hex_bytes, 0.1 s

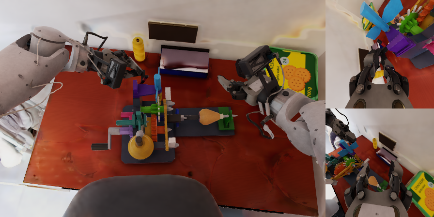R 173 561 324, -58 36 73, 78 0 62, 58. L -72 630 366, 88 47 3, -34 68 -65, 0. Camera 852, 0 93 37, 100 0 0

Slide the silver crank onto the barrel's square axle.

80080080080080080083580E8047A27FC80A7FFFFF
